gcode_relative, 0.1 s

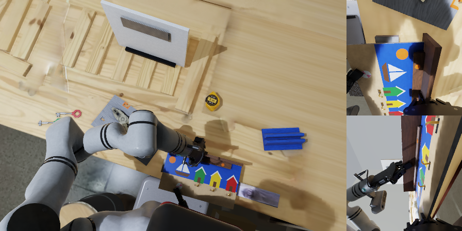R 106 16 26, 73 69 1, 2 0 -100, 5. L 243 -27 61, 6 -51 -86, 100 4 5, 9. Camera 173 51 794, 21 7 -97, 32 -95 0

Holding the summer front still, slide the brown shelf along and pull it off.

T1 G91 G1 X-0.5 Y-0.1 Z0.0 A0.0 B0.0 C0.0 S0.0
T2 G91 G1 X2.4 Y-0.5 Z-0.2 A0.0 B0.0 C0.0 S0.0
